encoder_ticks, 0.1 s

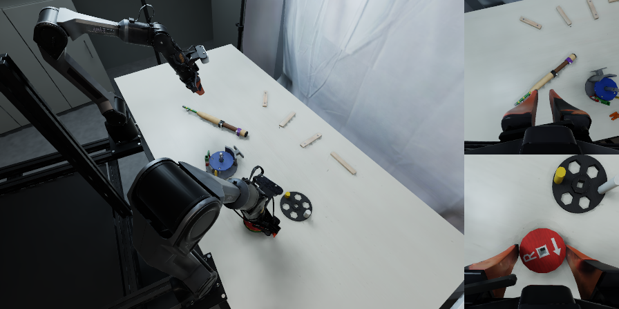R joints 15 88 -25 4 17 -4, 229 -237 25, 26 7 -96, 26 -97 0, 82. L joints -5 75 -50 -2 45 2, 292 228 172, 42 -9 -90, -24 -97 -1, 18. Camera 14 -423 688, 33 51 -79, 84 -54 1
2223,3052,1769,2095,2241,2003,82,1988,2906,1478,2029,2560,2066,18

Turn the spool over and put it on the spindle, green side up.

2222,3029,1758,2089,2274,2008,41,1988,2906,1478,2029,2560,2066,17
